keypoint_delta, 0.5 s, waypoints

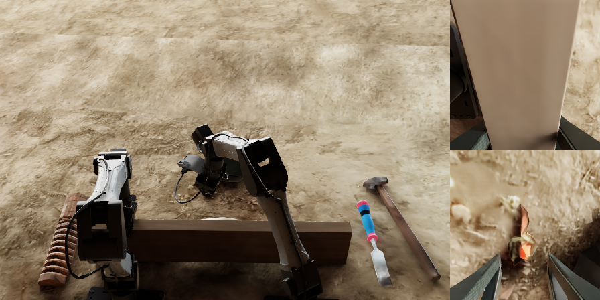R -53 1251 1280, -14 96 26, 39 -19 90, 50. L -270 1150 1006, -1 100 -2, 2 2 100, 40. Camera 1266, 0 65 76, 100 0 0

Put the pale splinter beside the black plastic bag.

R531456448531501464505515464 L501500500499499460500501540
